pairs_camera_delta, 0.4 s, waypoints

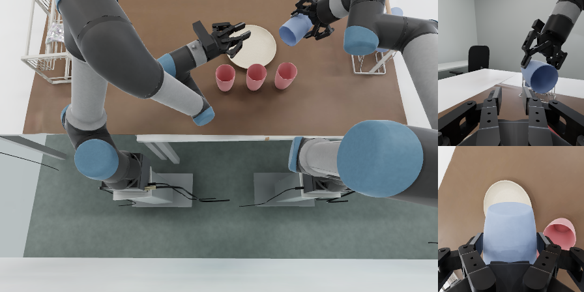R 274 -407 834, -39 -8 92, 63 70 33, 70. L 79 -381 823, 87 -47 12, 49 84 -23, 29. Camera 973, 0 -26 -97

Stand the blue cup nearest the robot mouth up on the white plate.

R: position x=-82 y=+6 z=-7 rotation rx=-11.5 ry=+2.7 rz=+13.4 grip=-40 | L: position x=+0 y=+0 z=+0 rotation rx=+0.0 ry=-0.1 rz=+0.0 grip=+1
